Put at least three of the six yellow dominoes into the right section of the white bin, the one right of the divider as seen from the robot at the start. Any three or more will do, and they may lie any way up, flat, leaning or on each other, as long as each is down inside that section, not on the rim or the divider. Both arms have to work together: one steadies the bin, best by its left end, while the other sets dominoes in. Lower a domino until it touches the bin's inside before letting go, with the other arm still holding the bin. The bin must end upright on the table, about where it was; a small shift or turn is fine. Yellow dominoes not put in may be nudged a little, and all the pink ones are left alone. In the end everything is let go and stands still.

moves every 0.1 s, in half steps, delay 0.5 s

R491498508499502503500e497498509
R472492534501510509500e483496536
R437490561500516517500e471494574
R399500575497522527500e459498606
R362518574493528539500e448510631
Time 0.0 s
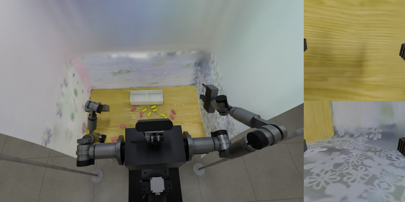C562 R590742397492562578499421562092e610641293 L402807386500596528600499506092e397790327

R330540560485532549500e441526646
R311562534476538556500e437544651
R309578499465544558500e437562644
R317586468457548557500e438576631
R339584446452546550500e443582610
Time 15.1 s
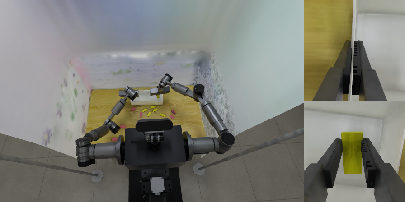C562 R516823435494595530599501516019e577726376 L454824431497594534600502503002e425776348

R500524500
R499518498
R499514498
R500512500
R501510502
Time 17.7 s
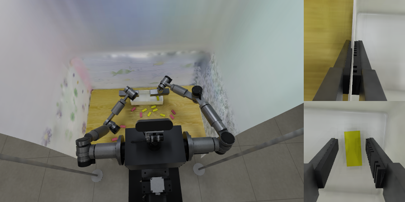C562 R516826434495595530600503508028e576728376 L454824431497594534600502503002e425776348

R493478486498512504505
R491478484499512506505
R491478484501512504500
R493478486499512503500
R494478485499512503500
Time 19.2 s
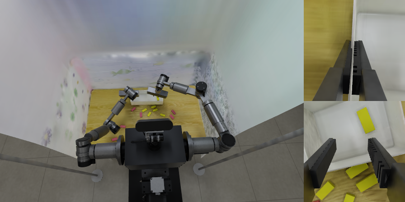C562 R511810423495595530596513476032e578716376 L454824431497594534600502503002e425776348

hold
hold
R486534469490508502500e483522497
R453602397467524506500e449570487
R426644334451534507500e426602474
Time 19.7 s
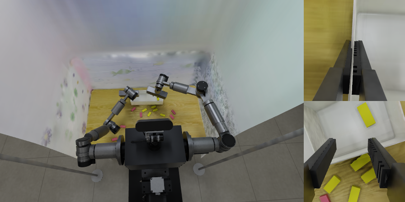C562 R510807421495595530594515470032e576717375 L454824431497594534600502503002e425776348

R438614351459528504500e439584472
R470548428481512501500e473536485
R493510486
hold
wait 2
R500506500
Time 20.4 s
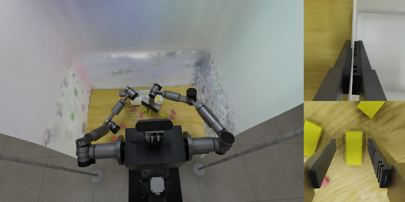C562 R498830393494600503585507448032e566730372 L454824431497594534600502503002e425776348

R500512500
R501514502
R501516502
R500516500
R499518498
R500514500
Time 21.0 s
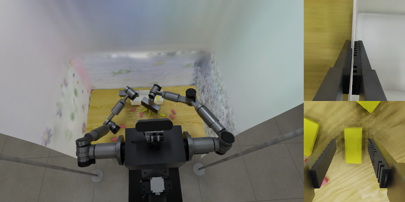C562 R498831394494600503585507448032e566731371 L454824431497594534600502503002e425776348

R500508500
R500504500500500500468
R500502500500500500468
R500500500500500500478
R498500501500500500482
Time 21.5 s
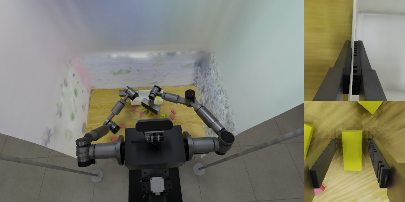C562 R498835394494600503585507448032e565733371 L454824431497594534600502503002e425776348

R500500500500500500482
R500500500500500500482
R500488500
R500476500
R501474502500494500490
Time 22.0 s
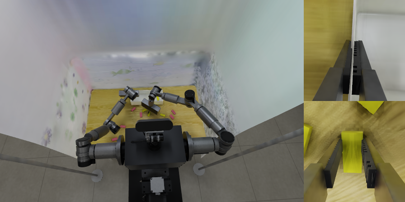C562 R498835394494600503585507448019e565734371 L454824431497594534600502503002e425776348

R501474502500490500490
R498474501501486502490
R498472501503484501490
R501470502502484499490
R500472500500484500490
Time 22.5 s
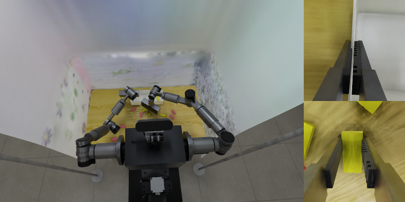C562 R498833394495600503586506449019e565732371 L454824431497594534600502503002e425776348

R500474500500484500490
R500472500502482499490
R500470500502482499490
R498472501502484499490
R499476503502486499490
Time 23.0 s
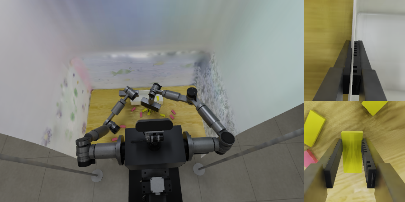C562 R498826394494600504592507461019e567728372 L454824431497594534600502503002e425776348

R500476500500486500490
R500484500500492500490
R501496502
hold
hold
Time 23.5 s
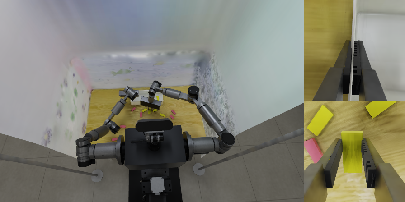C562 R498818394494600504597506477019e568724373 L454824431497594534600502503002e425776348

R503498518506496501490e504498502
R513498561517484500490e511496505
R526494611530472498490e520494508
R538488642538466495490e527494511
R543480646539464493490e527492511
R541476622534470489490e523492508
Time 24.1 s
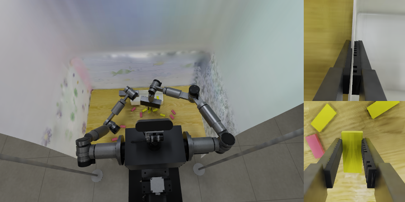C562 R498816395494600504598507481019e568722373 L454824431497594534600502503002e425776348

R528482578521480492490e515496504
R512492531508492497490e507498503
R502498506
hold
hold
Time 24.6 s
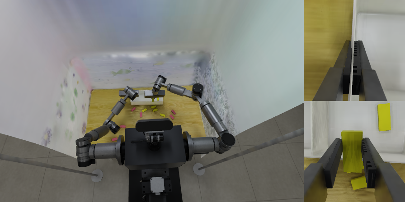C562 R507813428494594533599502513019e574720375 L454824431497594534600502503002e425776348

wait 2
R499512503
R502524506
R499528506
R499528506
R499528506
R499524506
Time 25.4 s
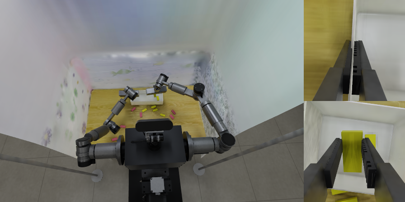C562 R508812432493593536599500517019e575720376 L454824431497594534600502503002e425776348

R499524503
R499526503
R499528503
R499526503
R498526501
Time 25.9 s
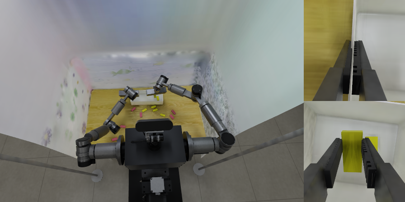C562 R509818434493593536599500517019e573725375 L454824431497594534600502503002e425776348

R500528500
R500528500
R500526500
R499520498
R499516498
